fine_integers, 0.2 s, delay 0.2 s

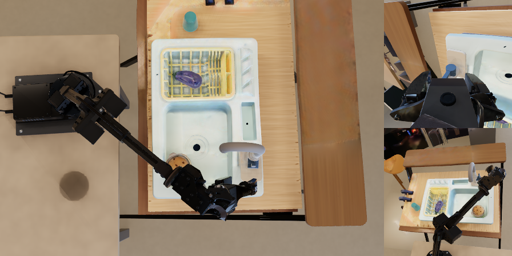R 385 -254 160, 52 21 -83, -85 16 -50, 55. Camera 274 -295 1229, 2 16 -99, 100 -8 0
38472,-25418,15965,-17190,19111,-2737,5531

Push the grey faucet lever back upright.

done
